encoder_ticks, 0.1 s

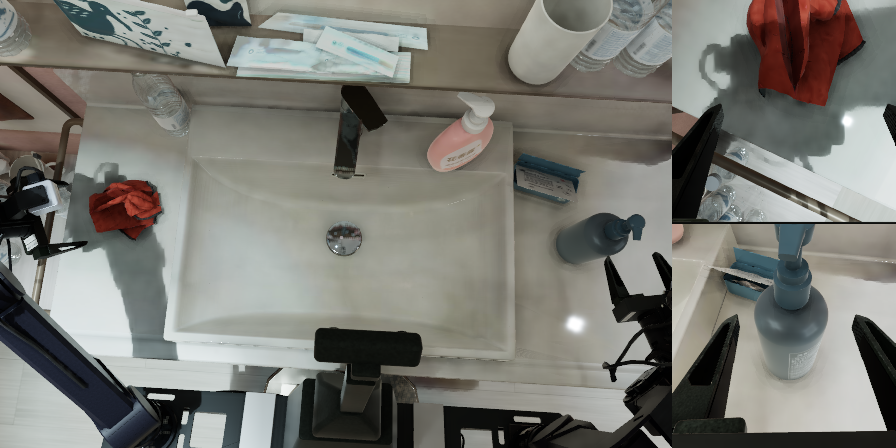R joints -52 76 -10 -54 61 -12, 279 -421 182, 92 17 -35, 18 -98 -2, 70. L joints 46 118 -89 61 -46 118, 316 491 96, 30 -49 -82, -91 -41 -9, 100. Camera 143 25 979, 21 1 -98, 6 -100 0
1453,2911,1931,1433,2746,1912,70,2572,3394,1033,2744,1528,3394,100

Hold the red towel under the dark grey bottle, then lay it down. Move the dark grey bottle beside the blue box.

1430,2903,1929,1446,2770,1899,70,2581,3391,1024,2754,1522,3407,101
